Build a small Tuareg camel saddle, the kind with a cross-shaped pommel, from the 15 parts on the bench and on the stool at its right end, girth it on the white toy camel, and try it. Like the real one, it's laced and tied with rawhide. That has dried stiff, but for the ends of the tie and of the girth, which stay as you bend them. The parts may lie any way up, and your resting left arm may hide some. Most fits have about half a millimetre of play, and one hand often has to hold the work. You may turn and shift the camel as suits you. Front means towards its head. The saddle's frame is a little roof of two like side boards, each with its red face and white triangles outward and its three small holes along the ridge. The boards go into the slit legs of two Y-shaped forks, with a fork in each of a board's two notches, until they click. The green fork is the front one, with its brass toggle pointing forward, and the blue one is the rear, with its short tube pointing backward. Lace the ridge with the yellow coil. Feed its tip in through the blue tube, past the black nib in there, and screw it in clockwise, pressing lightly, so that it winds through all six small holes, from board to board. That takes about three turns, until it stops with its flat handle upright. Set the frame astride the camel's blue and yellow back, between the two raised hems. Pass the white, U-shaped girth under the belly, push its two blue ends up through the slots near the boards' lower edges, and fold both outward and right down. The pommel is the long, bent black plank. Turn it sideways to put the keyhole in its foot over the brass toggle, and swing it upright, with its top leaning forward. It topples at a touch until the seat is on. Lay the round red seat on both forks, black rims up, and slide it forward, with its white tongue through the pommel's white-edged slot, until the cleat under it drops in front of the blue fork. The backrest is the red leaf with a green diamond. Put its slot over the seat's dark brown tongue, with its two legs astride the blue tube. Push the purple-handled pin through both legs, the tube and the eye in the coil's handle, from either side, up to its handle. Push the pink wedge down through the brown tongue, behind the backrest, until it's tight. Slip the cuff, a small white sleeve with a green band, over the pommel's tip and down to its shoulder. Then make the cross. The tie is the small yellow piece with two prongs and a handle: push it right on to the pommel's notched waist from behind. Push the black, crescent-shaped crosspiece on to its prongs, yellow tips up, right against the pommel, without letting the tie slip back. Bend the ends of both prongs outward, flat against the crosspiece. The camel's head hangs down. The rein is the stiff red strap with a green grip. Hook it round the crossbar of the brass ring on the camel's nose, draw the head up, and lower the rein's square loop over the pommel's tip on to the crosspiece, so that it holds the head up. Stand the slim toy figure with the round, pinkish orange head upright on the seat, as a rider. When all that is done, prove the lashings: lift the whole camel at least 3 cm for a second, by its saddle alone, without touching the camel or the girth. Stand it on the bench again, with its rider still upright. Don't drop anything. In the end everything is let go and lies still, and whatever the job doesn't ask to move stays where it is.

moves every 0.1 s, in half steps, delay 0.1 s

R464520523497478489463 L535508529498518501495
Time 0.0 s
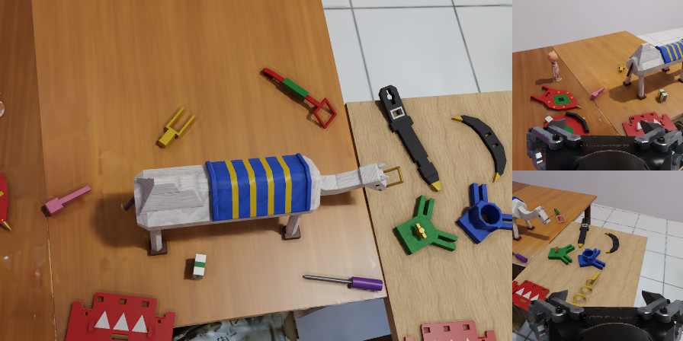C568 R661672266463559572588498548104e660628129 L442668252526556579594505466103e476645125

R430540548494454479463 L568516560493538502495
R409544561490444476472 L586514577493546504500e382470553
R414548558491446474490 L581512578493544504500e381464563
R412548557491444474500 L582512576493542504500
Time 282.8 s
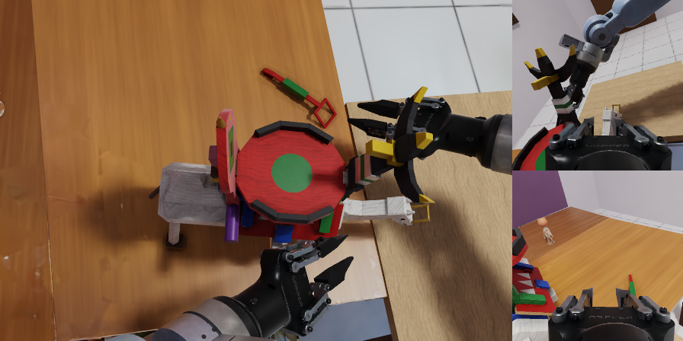C568 R558686347426554541557517580033e658631240 L552662285573539557534551421026e425608195

R469588576492508458500 L524558453514488494500
R475590578496502457500 L520554460512490493500e516552482
R490572564501496467500 L509534478505494497500e510534486
R501556546503494476500 L501518488
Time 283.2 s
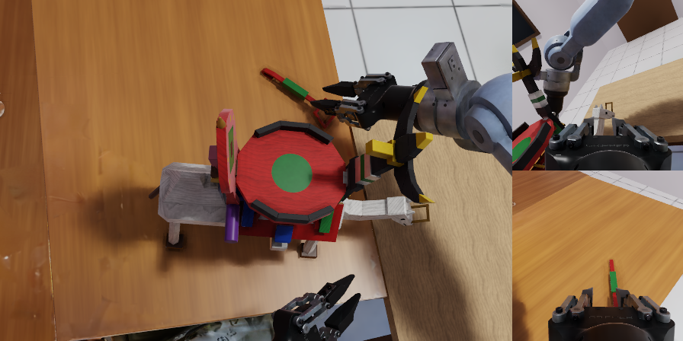C568 R550702361443572539560503580033e640628254 L555671278569531565541557429026e427616192

R515532527502498486500
R506512508
R506502502
R504502501
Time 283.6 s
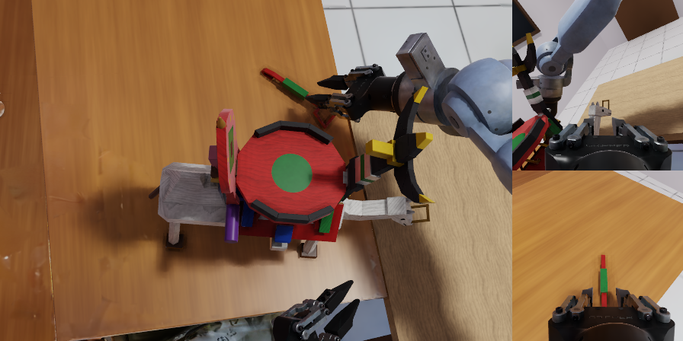C568 R551706364447575540559499580033e633626258 L555671278569531565542557429026e427617192

R504502501
R504502501
hold
hold
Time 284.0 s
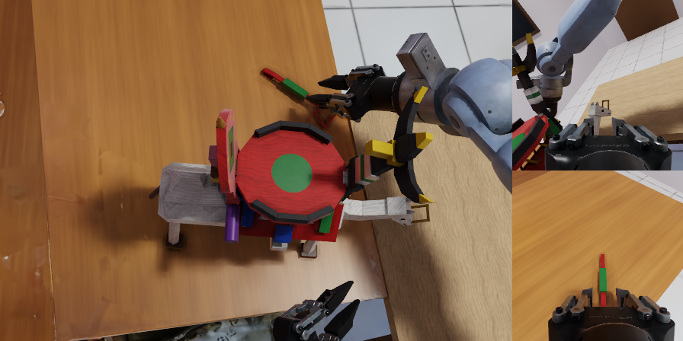C568 R551706364448575540560499580033e632626258 L555671278569531565542557429026e427617192

R492522506500500500491
R481542513500502500491
R480546513498502499494
R486536513
R499518510501502498475
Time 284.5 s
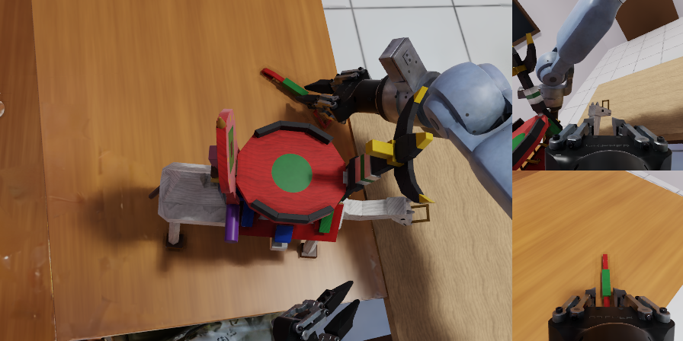C568 R547713366447575540560499580025e626627259 L555671278569531565542557429026e427617192

R503506505500502500475
R502502501500500500485
R501502498500500500490
R501502498500500500490
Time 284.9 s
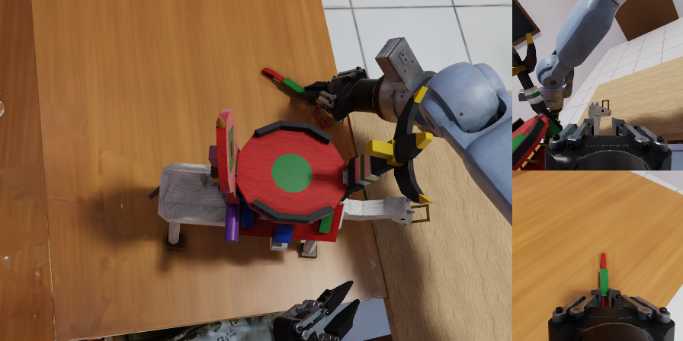C568 R547714367448575540560499580012e623627260 L555671278569531565542557429026e427617192

R501502498500500500490
R500488500
R500476500
R498446501
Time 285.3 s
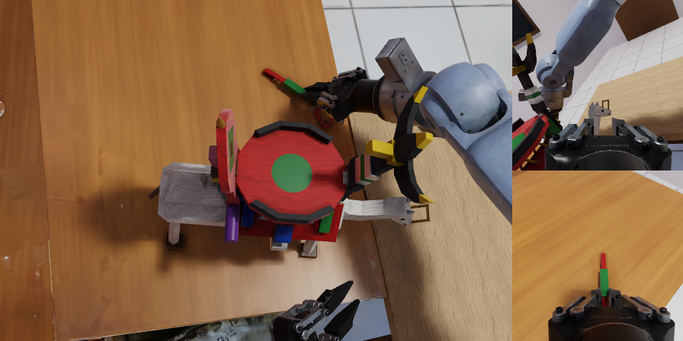C568 R548713367448576540560499580012e625626260 L555671278569531565542557429026e427617192

R495422503
R493440504
R489472503
R494498498
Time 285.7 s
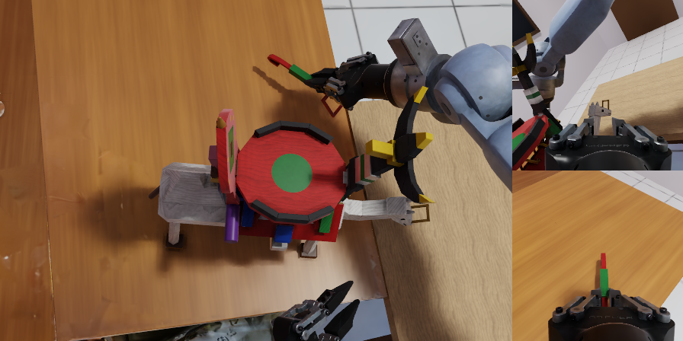C568 R548703367448575540560498580012e630624260 L555671278569531565542557429026e427617192

hold
hold
R540498478519482485490
R581496457538462470490
R590498449545454459490
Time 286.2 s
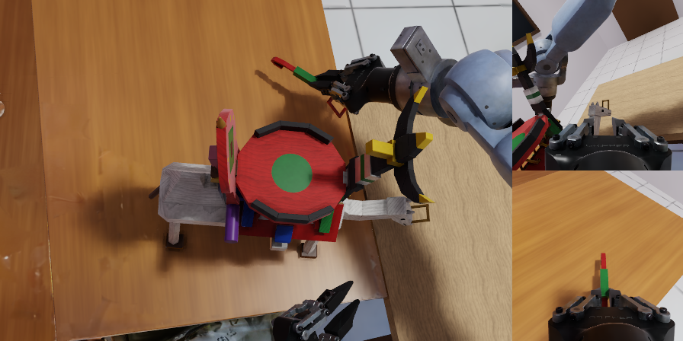C568 R557703365452575545549481585012e638623257 L555671278569531565542557429026e427617192

R560492447544454457490
R531482451543452454490
R530480461543454452490
R517480472542456450490
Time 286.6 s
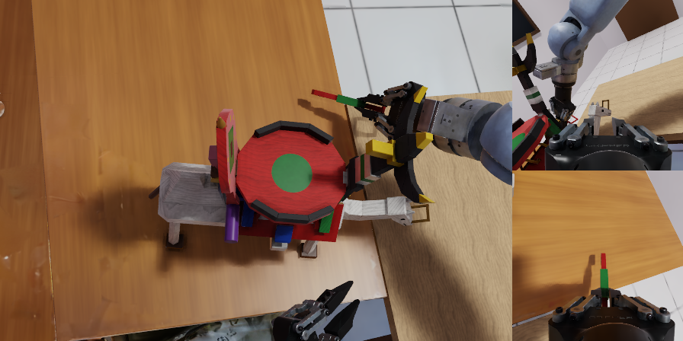C568 R570702357462574555508443582012e656617252 L555671278569531565542557429026e427617192

R510486474540458449490
R502482480539456451490e517474499
R505486485539454451490e515476500
R498488487539452453490
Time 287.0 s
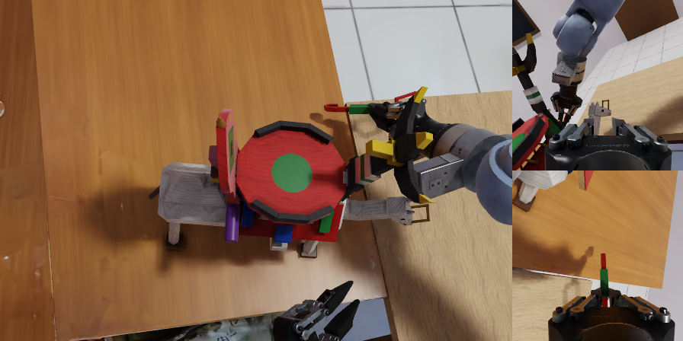C568 R574699354470569566461428557012e660610252 L555671278569531565542557429026e427617192

R495488490537450453490
R497488495536448454490
R498486499535446458490
R507492498533446458490
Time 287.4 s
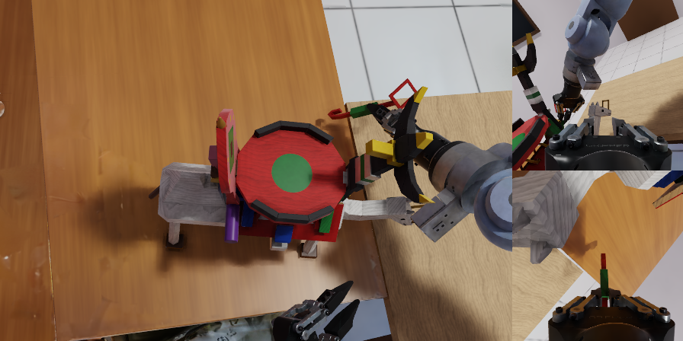C568 R573697354464560572424437515012e662603253 L555671278569531565542557429026e427617192

R509492497533444458490e516474496
R519492491531442459490e522474488
R531492488528442462490
R545490476523440463490
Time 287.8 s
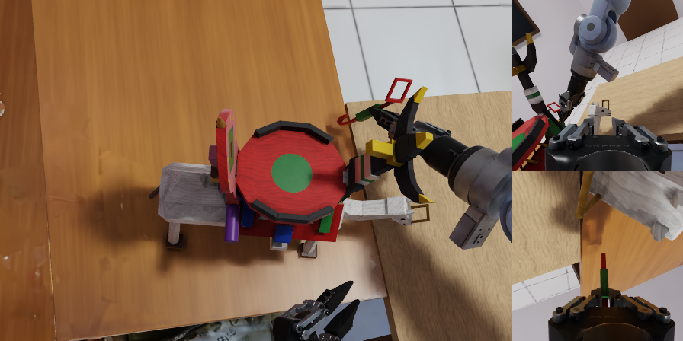C568 R575695352450556567413463466012e666596252 L555671278569531565542557429026e427617192

R556490464519436464490
R563486448513434469490
R565482436509432469490
R557472419506432473490e535454467
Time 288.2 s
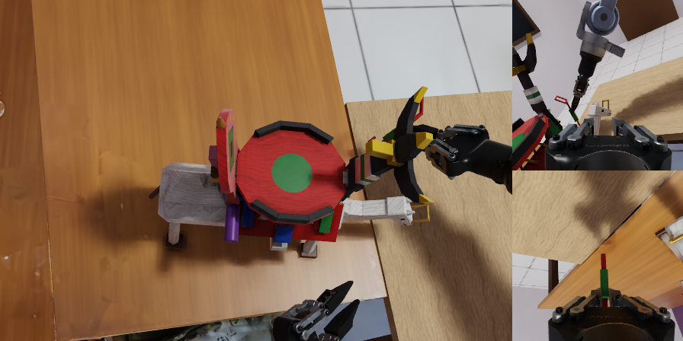C568 R585692340436563543436487424012e672586248 L555671278569531565542557429026e427617192

R547462410505432474490e533458466
R537460417505442483490
R526462426504450487490
R523472438503462488490
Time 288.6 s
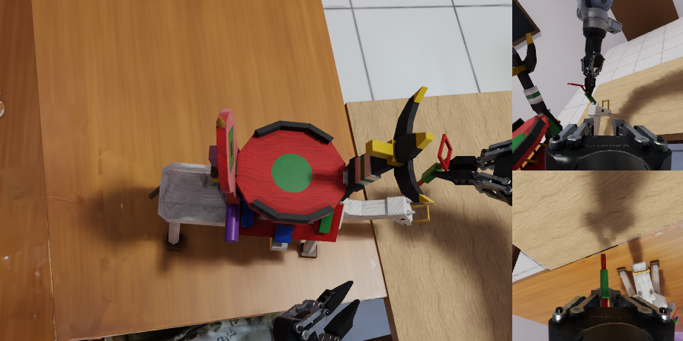C568 R592686322432572515474497403012e677578243 L555671278569531565542557429026e427617192

R517474451502470492490
R514476454502472494490
R516478455502472492490
R510486474502484494490
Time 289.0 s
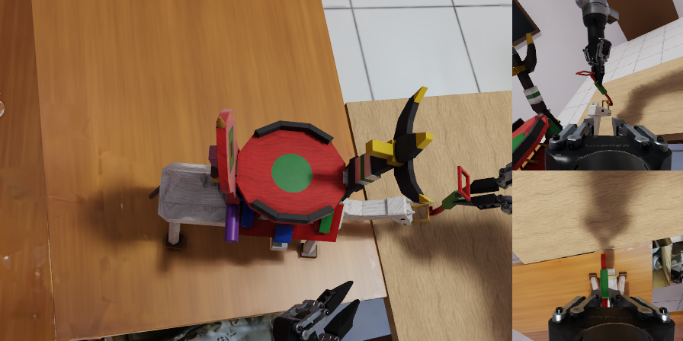C568 R596681312435576502496499400012e678574241 L555671278569531565542557429026e427617192

R502494492
hold
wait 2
R489498501
R481498501
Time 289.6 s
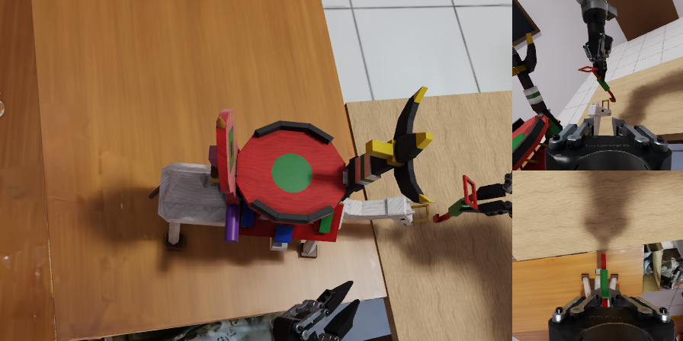C568 R596680311435576501497499400012e678573240 L555671278569531565542557429026e427617192

R477498501
R485496502
R487496502
R485498502
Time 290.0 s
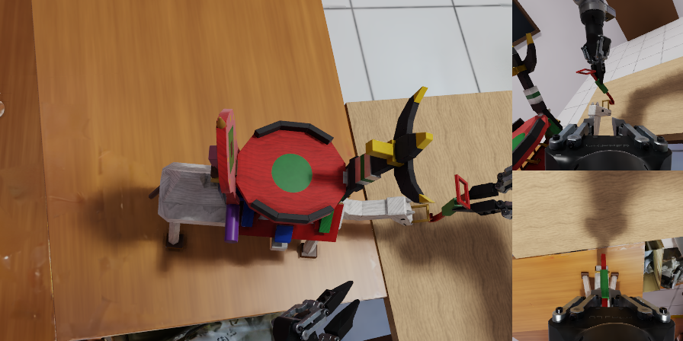C568 R593680311436576501497499400012e677572241 L555671278569531565542557429026e427617192

R482498503
R483498501502502501490
R485498502
R486496498
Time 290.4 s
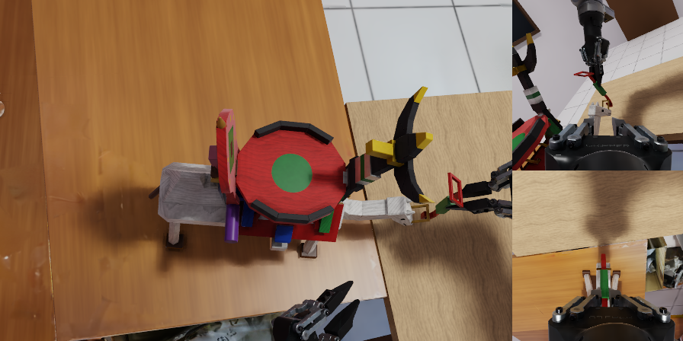C568 R590680311436576502497500400012e677572242 L555671278569531565542557429026e427617192

R493496502
R493496502
R495496503
R495496503
R495498503
R495498503
hold
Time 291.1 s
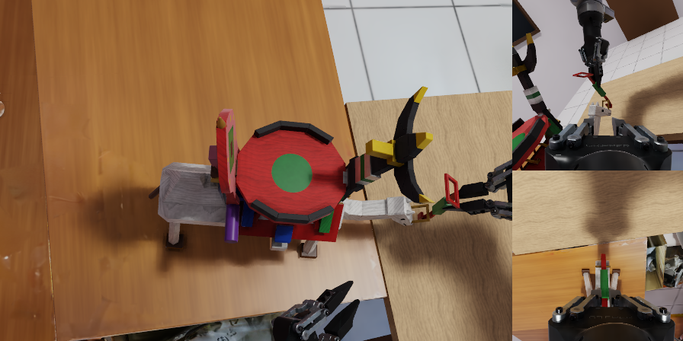C568 R590680312435576502497500400012e677572242 L555671278569531565542557429026e427617192

hold
hold
R500486500
R500472500
R499456502
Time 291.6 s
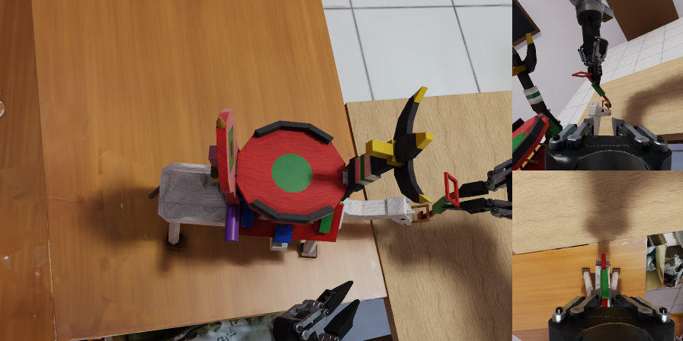C568 R589678312436576502496500400012e677571241 L555671278569531565542557429026e427617192

R498454499500498500490
R496450501
R492448500
R487446500500500500490
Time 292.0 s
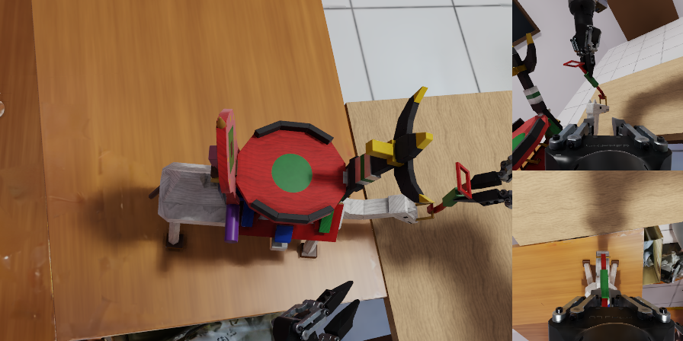C568 R589669312436577502497500400012e678568240 L555671278569531565542557429026e427617192

R485446500
R479448500501498498490
R477450500
R473452500e501494498
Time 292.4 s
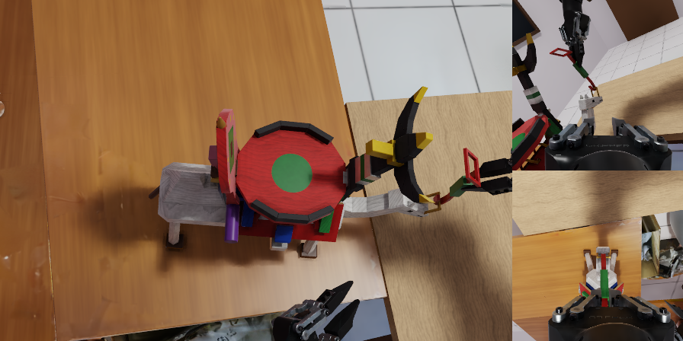C568 R586659312437578502497499400012e678564238 L555671278569531565542557429026e427617192

R471454500e501496498
R467456499502500499490
R465458498
R459458498
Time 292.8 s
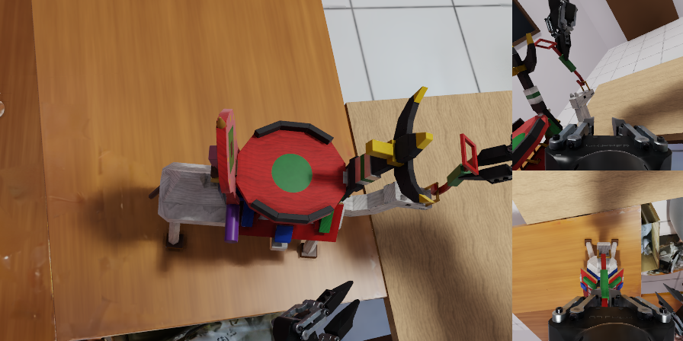C568 R580650313438579502496500400012e677562239 L555671278569531565542557429026e427617192

R460464501501498498490
R461470499500498494490
R460474501500498492490
R471482500500498492490
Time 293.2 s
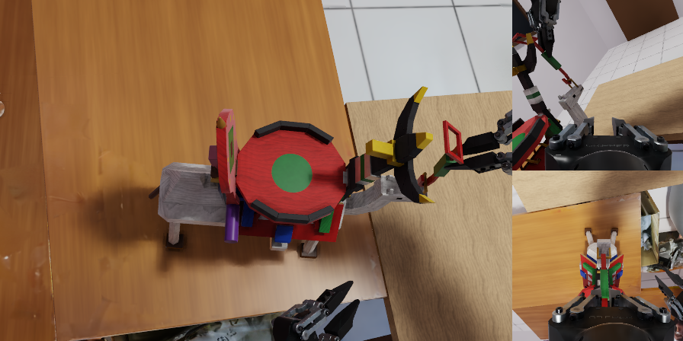C568 R573645313441581502497500400012e673558242 L555671278569531565542557429026e427617192

R482490499500498494490
R489494501500500494490
R489494501500500494490
R489494501500500494490e489496509
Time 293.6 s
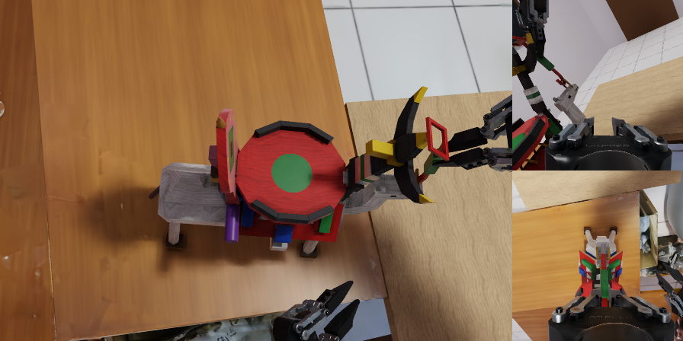C568 R570643313445584501497500400012e670556244 L555671278569531565542557429026e427617192

R489494501
R494496500
R498500501
hold
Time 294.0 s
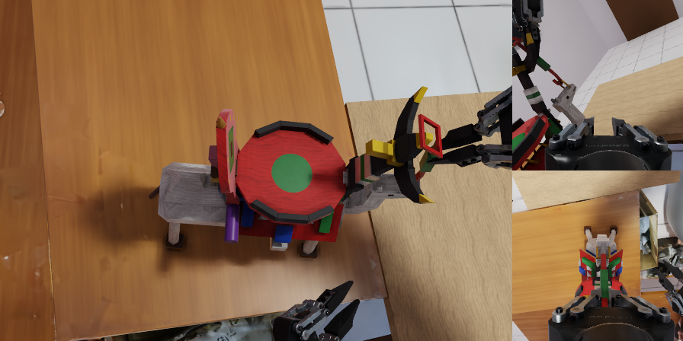C568 R569642313447585501497500400012e668555246 L555671278569531565542557429026e427617192

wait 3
R501504498500500492490
R501506496500500485490
R499502498501498490490
hold
R504504499
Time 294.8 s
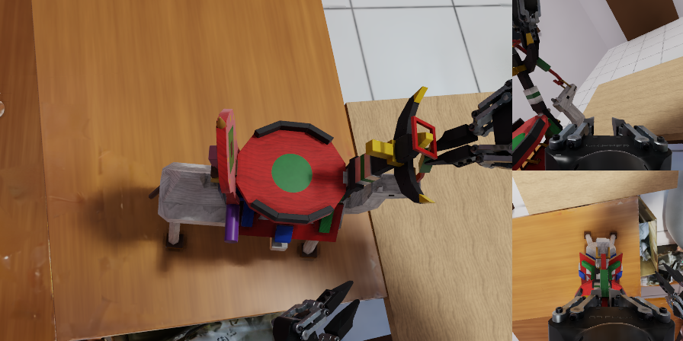C568 R568643312452588501498500400012e666553247 L555671278569531565542557429026e427617192

R504502501
R504502501
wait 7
R504504501498502493490
R504510501498502487490
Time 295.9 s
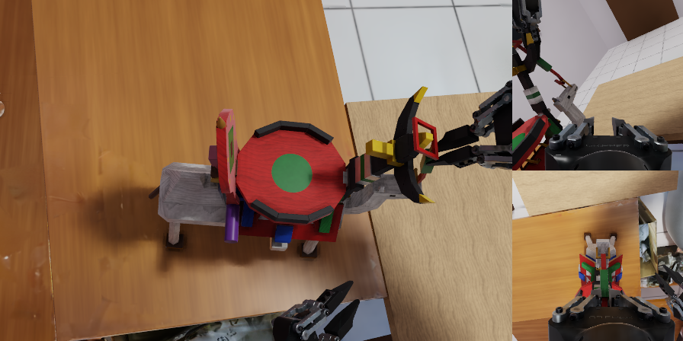C568 R569644313454589501497499400012e665552247 L555671278569531565542557429026e427617192

R502510501500500485490
R502510499500500487490
R504510499500500485490e464464508
R502512499500500485490e458458508
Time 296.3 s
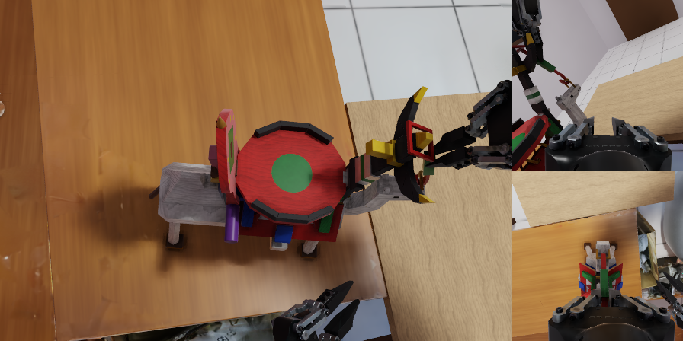C568 R570646312463593500497499400012e660549250 L555671278569531565542557429026e427617192

R504510501500500485490
R506512502500500487490
R504510501499500489490
R504508501498500491490e468472503
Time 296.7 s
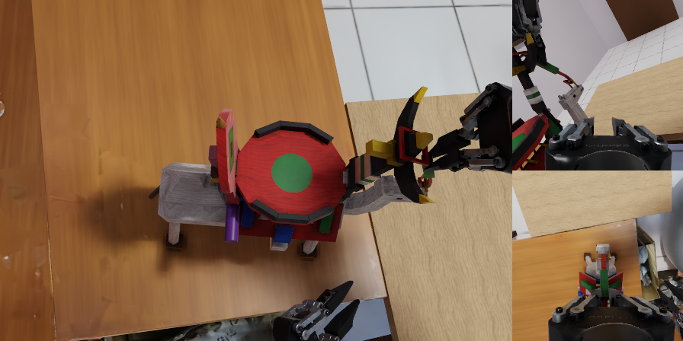C568 R571648313471596500497499400012e653543251 L555671278569531565542557429026e427617192

R504508499500500492490e465466500
R506508502500500492490
R507512498498500491490
R504510499500500494490
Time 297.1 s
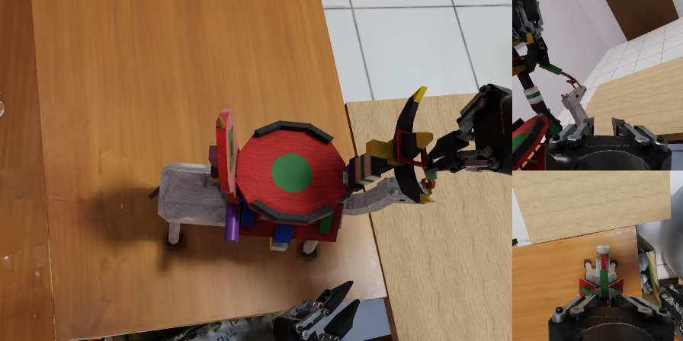C568 R572649313476597500497499400012e648539252 L555671278569531565542557429026e427617192

R502506499e482482499
Re484484497
hold
hold
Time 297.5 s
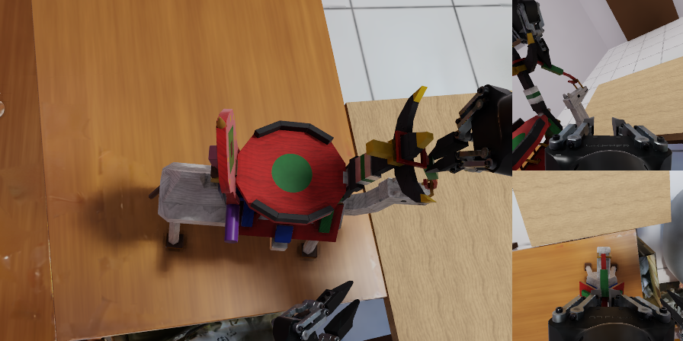C568 R572650313478597500497500400012e646537252 L555671278569531565542557429026e427617192

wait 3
R499502498500500500514
R499502498500500500514
R499500498498500499512
hold
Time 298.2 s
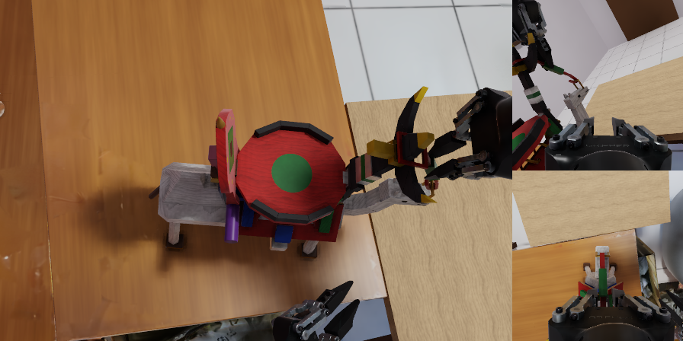C568 R572650312478597500497499400024e645537252 L555671278569531565542557429026e427617192

R501498504
hold
hold
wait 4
R506470500 L452494507500494500532
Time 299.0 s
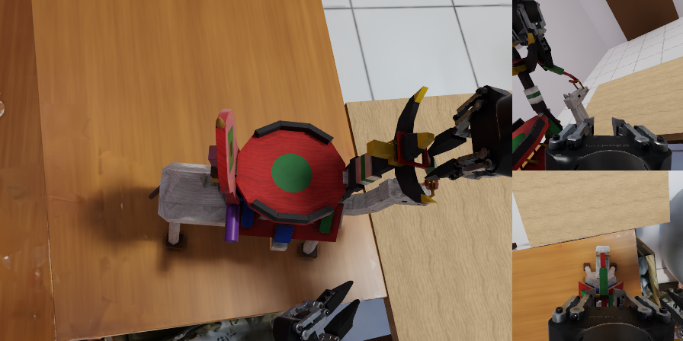C568 R572650313478598500497499400024e646536251 L555671278569531565542557429026e426614190

R515440500 L406488514500488500532
R517426505509512519506 L380490525498484501523
R518434501513522535506e598494429 L384492524496484501506
R511454483512532543500e616516417 L383494530496484501500
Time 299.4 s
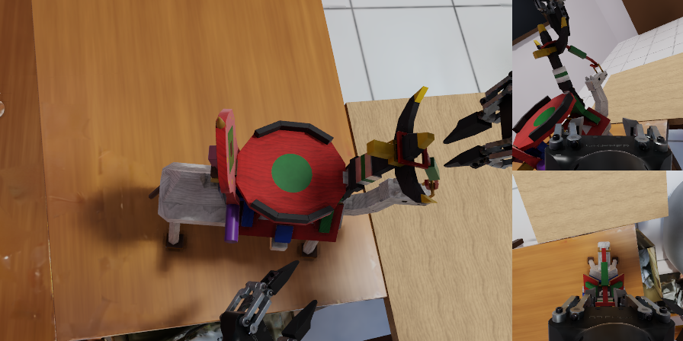C568 R575638313466594506488502401029e656536243 L535669282563532571548555432057e422603184

R499466477514538544500 L382500534494484500500
R494476469510544543500 L384504541494482498500
R485474466509548540500 L384504547494482498500
R477474466506550535500 L387510550492482498500
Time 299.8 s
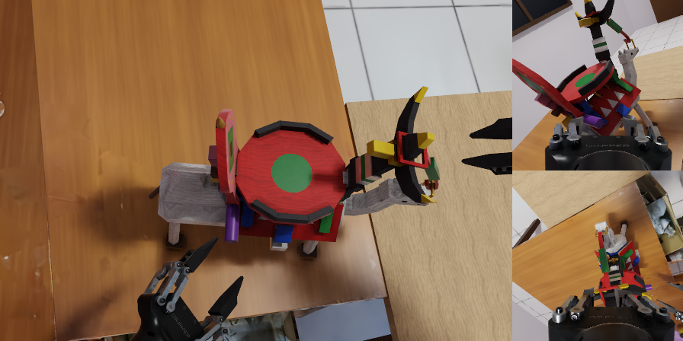C568 R575631311445578530454503411030e676544228 L512669288555535576557550435057e420592178

R475478465504552530500e546536451 L386510556492480498500
R471478471500554527500e522518473 L389514559491480495500
R475482472495556524500 L390514563491480495500
R473486478488556519500 L392516568492478493500
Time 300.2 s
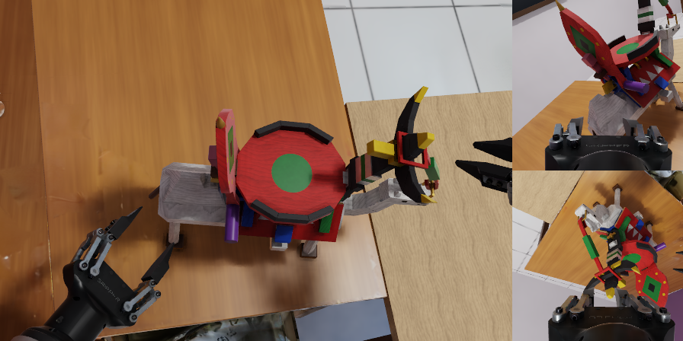C568 R572627307449567553422489439030e682549222 L491672299546539580568543440057e419590177

R472490481483556516500 L396518569492476491500
R473490494476554512500e446468561 L400522571490476491500
R475492499470552510500e439470565 L399522572489476488500
R477490516467548507500 L398518576491474487500
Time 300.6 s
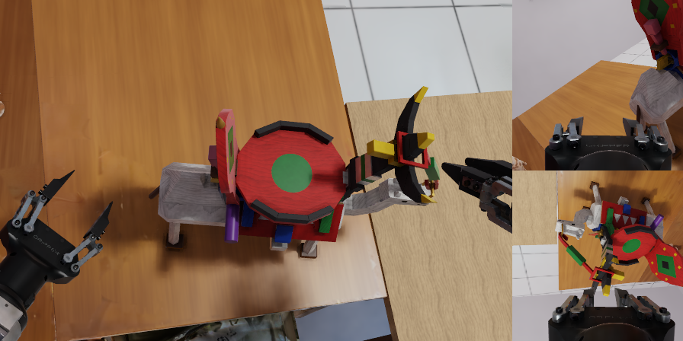C568 R568627304466574558406473479030e674544231 L471677312535542583580532450057e420594180

R481492523462544503500 L398520576491474487500
R488488526479526502500 L400520577491474487500e511550526
R494486521498508501500e492504512 L400518579492472485500e512554529
R501498504e505510504 L397520574491468483500
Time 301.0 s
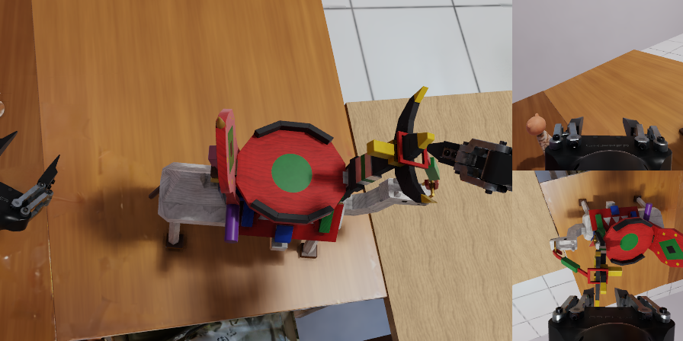C568 R565626306476583550404471502030e665539239 L452681328524545586591520464057e422602186

L397520572491468483500
R501496502 L409508569494470484500
R501496502 L417506561496472484500
R499496502 L434504547497478489500
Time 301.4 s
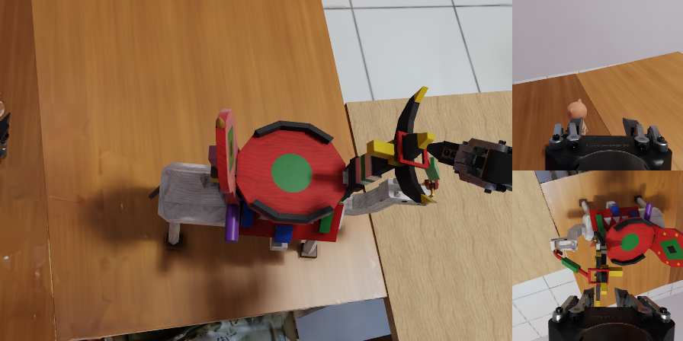C568 R565626307475583550404470502030e665540239 L435685340512548587598506483057e425610192

L445502538498482491500
L468498522500490494500
L487498509
hold
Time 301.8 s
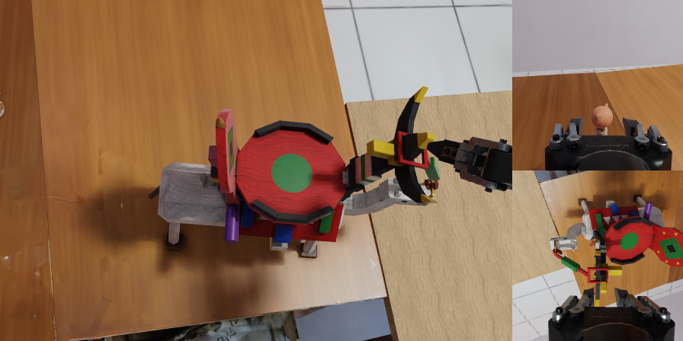C568 R565626307475583550405470502030e665540239 L428685345507549587600502490057e426613196

hold
hold
L503518518
L505538533
L506540537
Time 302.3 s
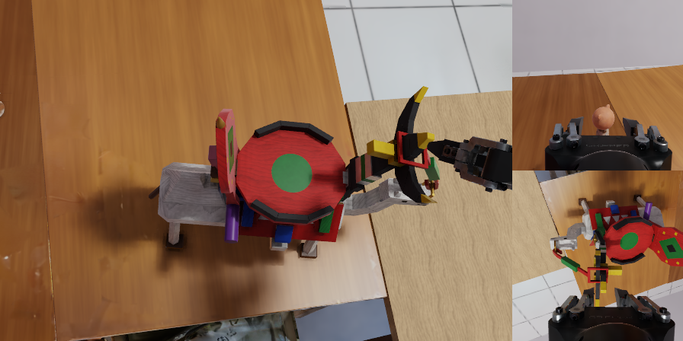C568 R565626307475583550405470502030e665540239 L428687347508548587600502490057e428614199

L499532533
L495520530
L498520529
L497512516499500502460
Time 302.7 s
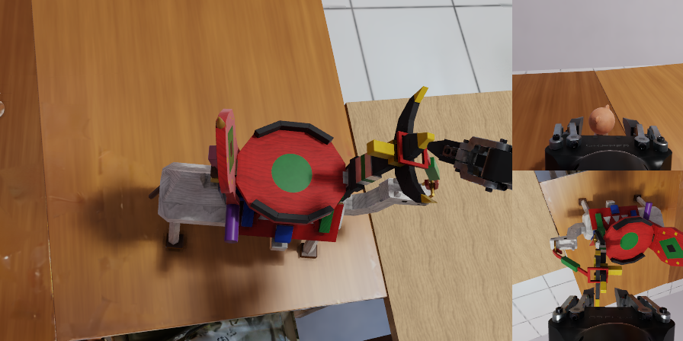C568 R565626307475583550405470502030e665540239 L429693355508548587600502490057e432620206

L496506505499500502460
L496502499499500502460
L499502498499500502464
L501502498500500500464
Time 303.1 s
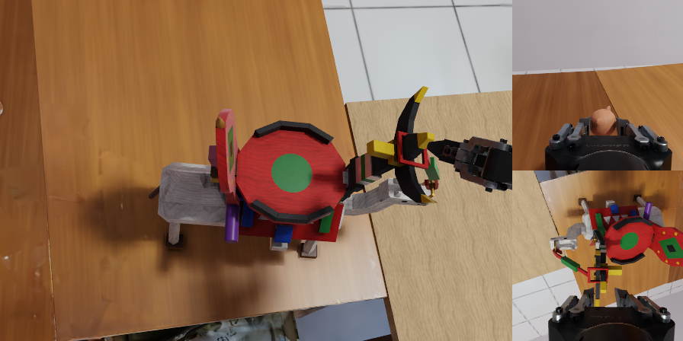C568 R565626307475583550405470502030e665540239 L429694355507548587600502491036e433620208

L501504498500500500465
L499490498
L499476498
L498446499
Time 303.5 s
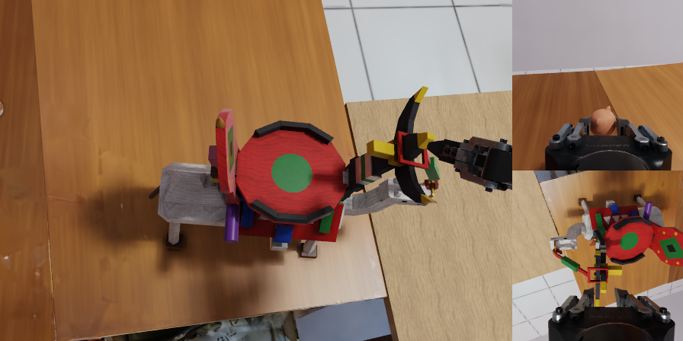C568 R565626307475583550405470502030e665540239 L429693355507549587600502490036e432619207

L501422504
L502438507
L505474506
L506498502
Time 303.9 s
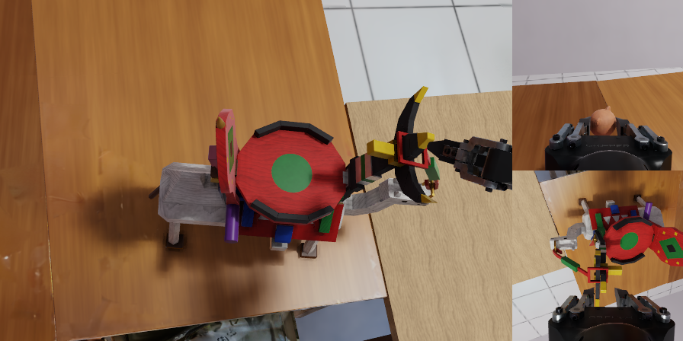C568 R565626307475583550405470502030e665540239 L429683355507549587600502490036e430616204

hold
hold
L542472493
L579444488499502502490
L608422488
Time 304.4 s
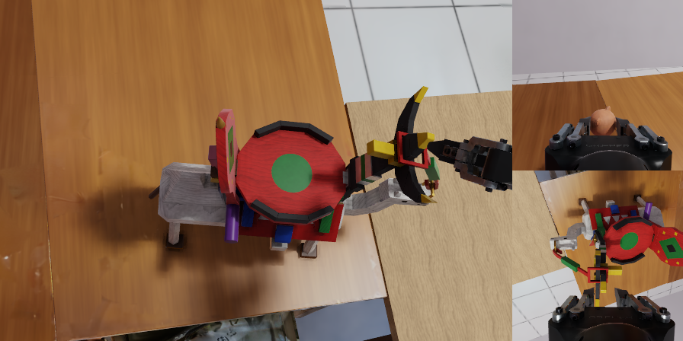C568 R565626307475583550405470502030e665540239 L433680354506550587600503492036e429615203

L608420488
L606418487
L605418489
L604414493501502498490
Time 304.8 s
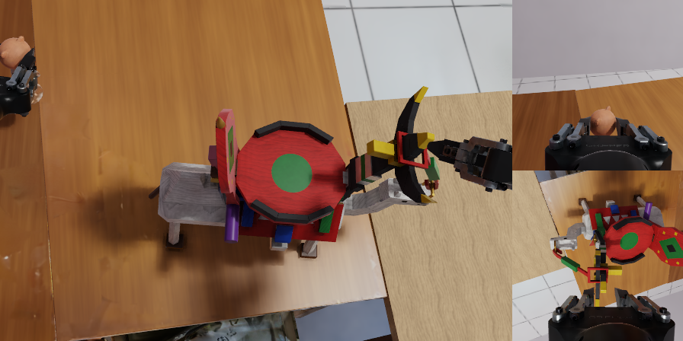C568 R565626307475583550405470502030e665540239 L455664351506550586600503491036e427611201

L604414495
L603412497503500497490
L604414495
L607418492505500497490
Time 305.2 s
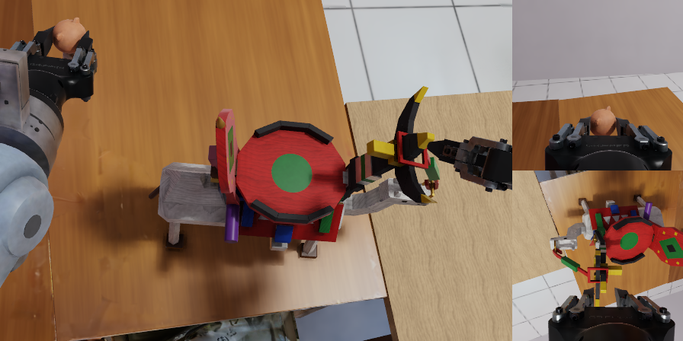C568 R565626307475583550405470502030e665540239 L471652349506551586600502492036e428612204

L607420490505500497490
L610430480
L610430474504502499490
L611434470505502497490e517490547
